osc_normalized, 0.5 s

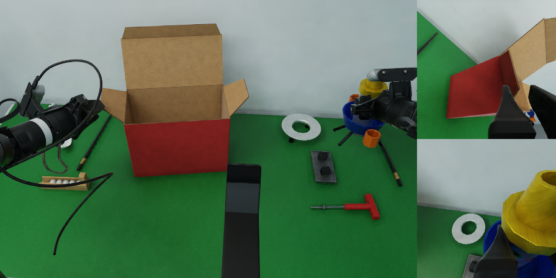R 515 -329 184, 86 14 -48, 16 -99 1, 47. L 417 282 219, 84 -46 -29, -1 -56 83, 29. Camera -196 11 752, 71 3 -70, 5 -100 0

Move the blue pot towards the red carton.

[-0.233, 0.214, 0.097, -0.005, -0.031, 0.130, 0.97, 0.000, 0.000, 0.000, 0.000, 0.000, 0.000, 0.40]
